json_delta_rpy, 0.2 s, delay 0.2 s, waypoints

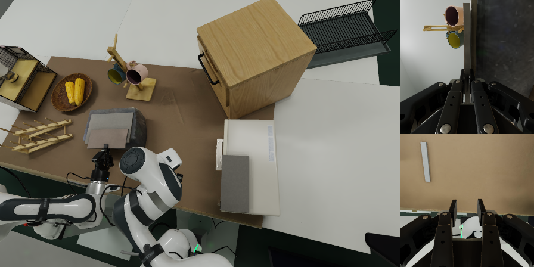R 292 -335 158, -2 1 -100, 4 -100 -1, 34. L 375 25 129, 98 18 -2, -3 0 -100, 9. Camera 255 -583 921, 30 20 -93, 20 -97 -15

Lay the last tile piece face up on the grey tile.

{"right": {"position": {"x": 3.1, "y": 29.1, "z": -8.6}, "rotation": {"roll": -0.7, "pitch": -1.3, "yaw": -1.0}}, "left": {"position": {"x": 1.7, "y": -3.9, "z": 4.1}, "rotation": {"roll": -0.6, "pitch": -1.5, "yaw": 0.4}, "grip": 0.00}}
